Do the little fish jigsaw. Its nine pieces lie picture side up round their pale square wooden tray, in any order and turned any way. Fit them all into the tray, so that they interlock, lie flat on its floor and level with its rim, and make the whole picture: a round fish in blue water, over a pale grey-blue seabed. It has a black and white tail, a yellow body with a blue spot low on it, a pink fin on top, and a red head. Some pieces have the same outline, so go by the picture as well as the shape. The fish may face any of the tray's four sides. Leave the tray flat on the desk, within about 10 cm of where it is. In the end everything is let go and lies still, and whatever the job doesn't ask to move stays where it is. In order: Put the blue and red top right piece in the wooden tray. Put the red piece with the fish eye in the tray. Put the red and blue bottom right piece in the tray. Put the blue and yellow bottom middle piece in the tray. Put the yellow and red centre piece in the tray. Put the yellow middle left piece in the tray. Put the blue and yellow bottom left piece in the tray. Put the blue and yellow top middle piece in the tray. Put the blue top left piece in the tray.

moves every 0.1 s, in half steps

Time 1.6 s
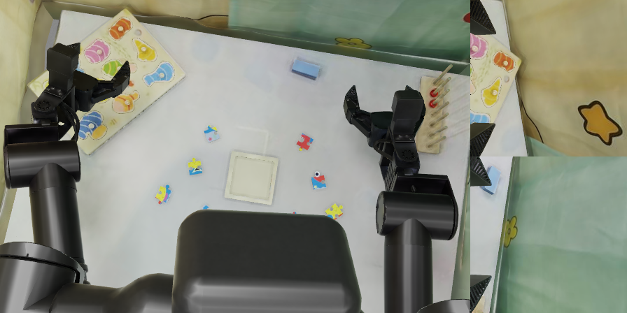C581 R574795338500558581600501499103e568728205 L434797356529560575593500464104e435729229

R497498496498500500484
R497498494496500501484
R486506476486498500472e533494493
R477516457478496499479e545492491
R462530437465490497472
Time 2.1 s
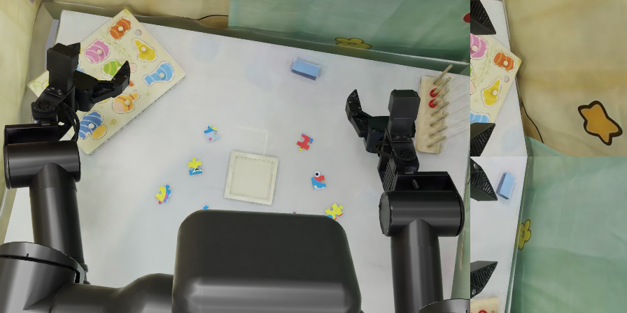C581 R571798331499569572600501501073e572727205 L434797356529560575593500464103e435729229

R452544422455488499481
R447546419453490497472
R452548420455490495480
R446552421455490497487e503504548
R448556421453490497495e501506559
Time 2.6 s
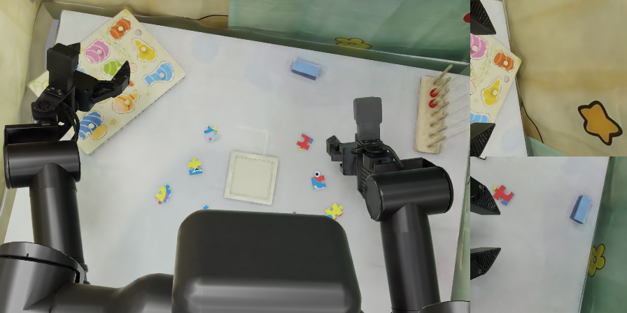C581 R559813308496593536600500509043e572727211 L434797356529560575593500464103e435729229

R456560422452488493500
R450562425454490493500
R455554440463492495500
R465546453469494497500
R482532472481496497500e500496540
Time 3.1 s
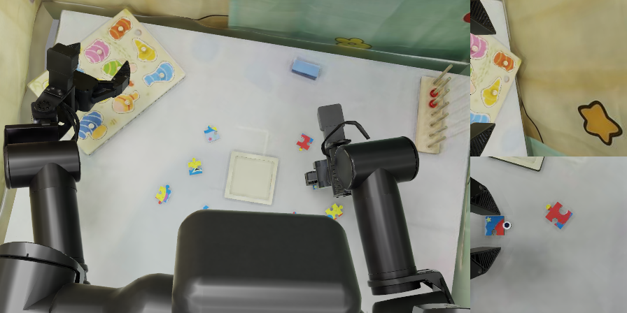C581 R549827291499600502599500516042e566728225 L434797356529560575593500464103e435729229

R486522488492498499500e512496526
R508514499
R504510499
R500504502
hold
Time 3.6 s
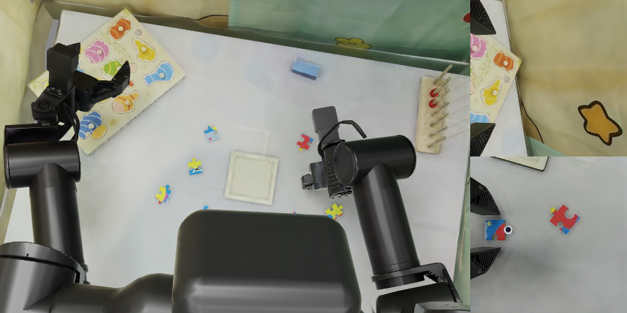C581 R549829289500600500599500516042e568728227 L434797356529560575593500464103e435729229

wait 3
R498502500
R498506498500498500500
R498510498
R500512498e522496511
R500510500e524494513
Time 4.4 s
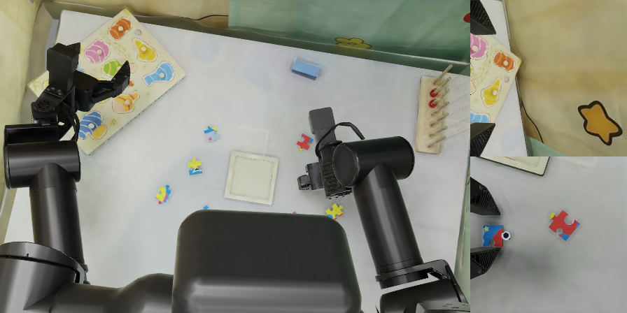C581 R547831289499600500599501517042e569728228 L434797356529560575593500464103e435729229

R512508500
R504504501
R500504500
R500502500500498500493e518494509
R500500500500498500493e524494511
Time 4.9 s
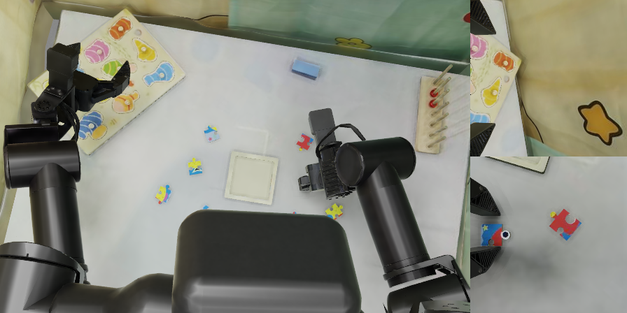C581 R547832289499600500598501518039e572727230 L434797356529560575593500464103e435729229

R509502503500498498488
R504502501500500498491
R500500502500500500479
R500500500500500500482e509498503
R502502500500500500487
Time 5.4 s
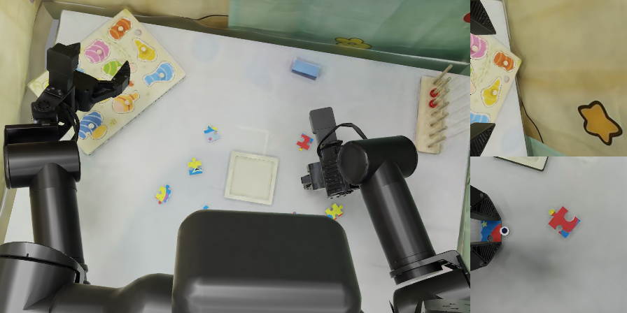C581 R548832289499600500598501518027e574726231 L434797356529560575593500464103e435729229

R504502497500500498487
R504502499500500498487
R502502500
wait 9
R500496498500498500490
R500492498500494500490
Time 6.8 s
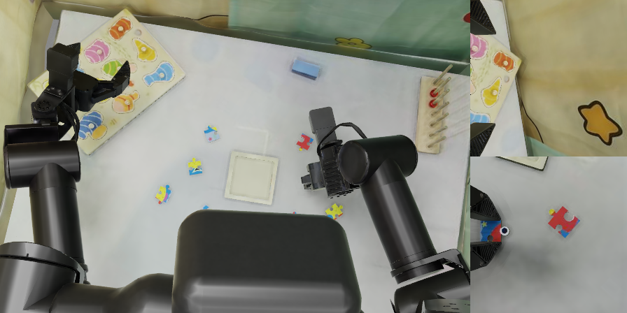C581 R548832289500600500598500519027e576725233 L434797356529560575593500464103e435729229

R490486501500472500490
R483482505500452500490
R476478514502426498490e556462575
R472478514502408498490e555448597
R473480520504398497490
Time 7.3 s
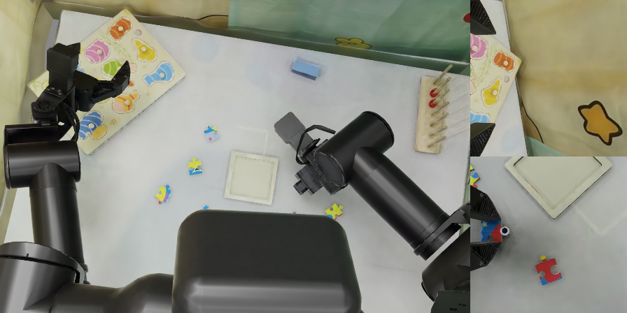C581 R541828290498600498572502569027e584718246 L434797356529560575593500464103e435729229

R471484521504396497490
R468486519503392495490
R470488519505390495490
R468490519504390497490
R470494517502390498490
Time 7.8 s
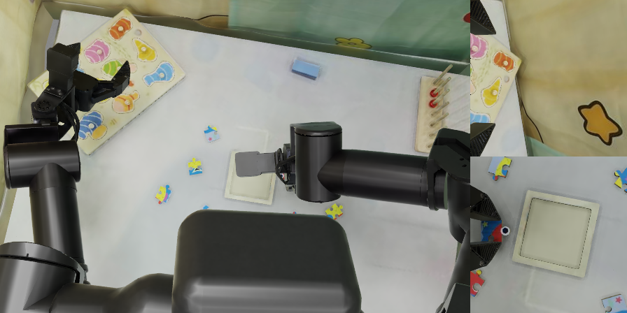C581 R530825293498600499485501599027e584703269 L434797356529560575593500464103e435729229

R470496519504390497490
R472500518504390497490
R472504516501392496490
R472506518503394495490e447484526
R474510518504412497490e457502509
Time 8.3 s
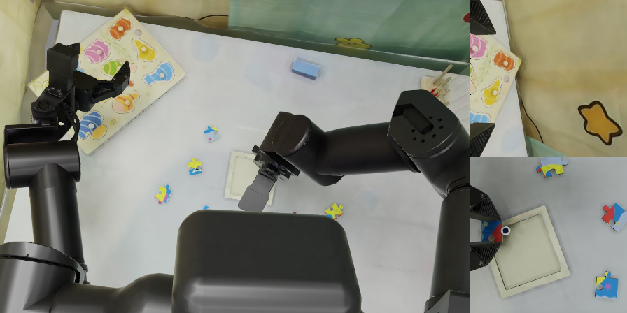C581 R521826297499600501410499543027e572694280 L434797356529560575593500464103e435729229

R479516509500432498490
R484518502498456498490
R489516506500476500490
R497512505502490500490e504524483
R497510496e515528480
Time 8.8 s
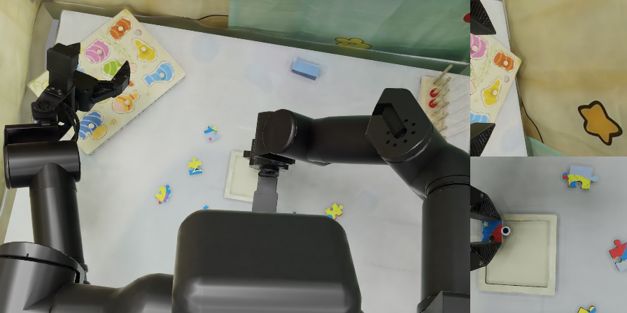C581 R519829298501600501401501514027e566696280 L434797356529560575593500464103e435729229

R495508491
R495502495
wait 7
R500502500
R500502502
R501502504
